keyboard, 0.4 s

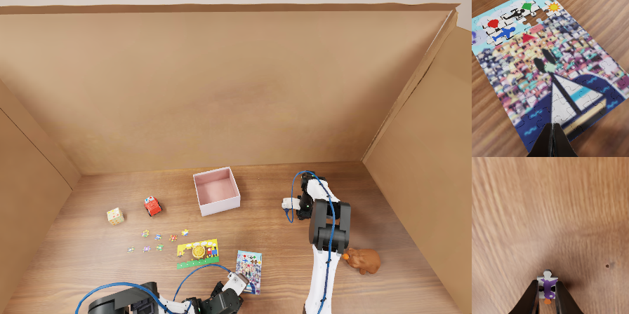R 290 894 487, 0 100 -3, 18 3 98, 13. L -2 893 198, 48 69 54, 74 1 -67, 2. Camera 909, -1 72 70, 100 1 0

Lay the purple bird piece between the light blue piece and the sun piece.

R> a39 r12 s38 e3 j1 x1
